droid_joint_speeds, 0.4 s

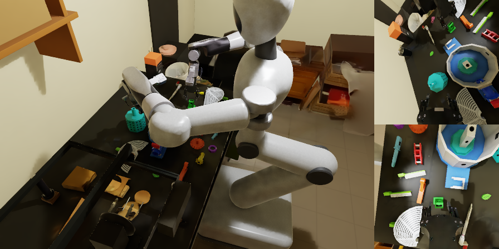R joints 50 67 -64 -103 7 23 71, 358 -236 79, -2 31 -95, 99 12 2, 51. L joints -91 31 97 -74 -13 6 -55, 557 54 196, 27 -41 -87, -76 46 -46, 57. Camera 44 879 976, 21 -69 -69, -96 -29 0

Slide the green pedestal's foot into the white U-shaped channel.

[0.04, 0.00, -0.04, 0.06, -0.08, -0.02, 0.07, 0.26, 0.00, 0.00, 0.00, 0.00, 0.00, 0.00, 0.00, 0.17]
